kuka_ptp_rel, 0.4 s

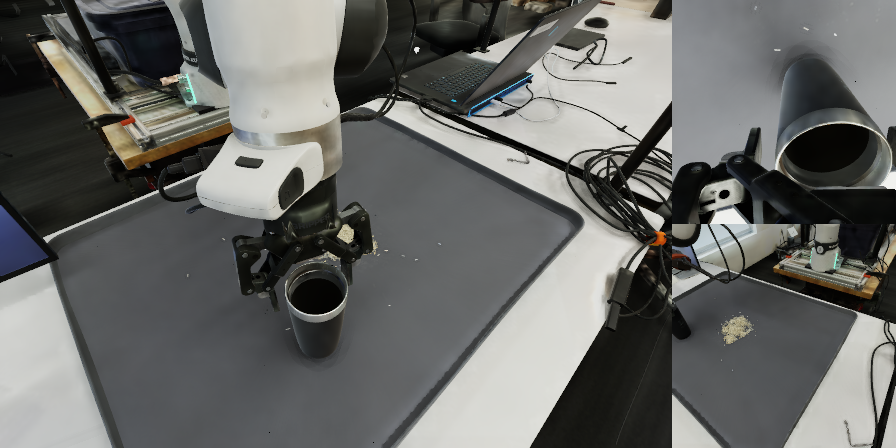R joints -16 45 -2 -80 2 136 0, 745 -231 121, 17 -5 -98, 30 95 0, 88. Camera 921 -353 463, -52 46 -72, 65 76 2

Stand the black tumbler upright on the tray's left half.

PTP_REL {A1 0.02, A2 0.10, A3 -0.02, A4 0.13, A5 0.01, A6 -0.02, A7 0.00}
